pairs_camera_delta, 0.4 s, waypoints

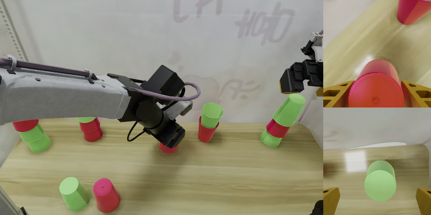R 364 -43 517, -3 35 93, 100 8 0, 82. L 21 70 577, 32 36 88, 71 52 -48, 46. Camera 544, 2 -71 -71

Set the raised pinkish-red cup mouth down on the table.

R: position x=+4 y=-2 z=+4 rotation rx=-0.6 ry=+0.7 rz=-1.4 | L: position x=-6 y=+13 z=+8 rotation rx=-1.5 ry=-1.5 rz=+0.7 grip=-10
